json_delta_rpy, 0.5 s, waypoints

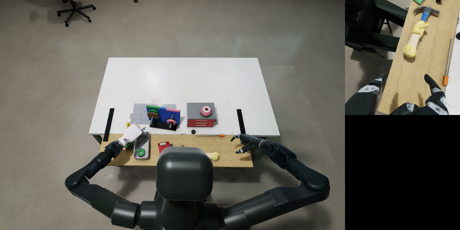R 389 -305 179, -17 47 -87, 95 30 -2, 65, tips 8 80 176, 8 161 189, -5 90 119, -23 94 124, -42 95 121. L 498 266 114, 62 2 -79, 50 -78 38, 68, tips -15 95 166, -14 185 170, 1 110 113, 22 112 112, 38 116 113. Camera -89 12 1257, 53 4 -85, 4 -100 -1

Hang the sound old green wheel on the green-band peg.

{"right": {"position": {"x": -0.1, "y": 0.1, "z": -0.2}, "grip": 0.77, "thumb": {"thumb_x": 0.0, "thumb_y": 0.2, "thumb_z": 0.0}, "index": {"index_x": 0.0, "index_y": -0.8, "index_z": 0.1}, "little": {"little_x": 0.0, "little_y": 0.0, "little_z": -0.1}}, "left": {"position": {"x": -28.6, "y": 51.8, "z": -30.5}, "rotation": {"roll": -9.2, "pitch": 26.1, "yaw": 16.9}, "grip": 0.52, "thumb": {"thumb_x": 0.2, "thumb_y": 5.1, "thumb_z": -0.3}, "index": {"index_x": 0.2, "index_y": -9.6, "index_z": 2.1}, "little": {"little_x": 0.0, "little_y": 0.0, "little_z": -0.1}}}
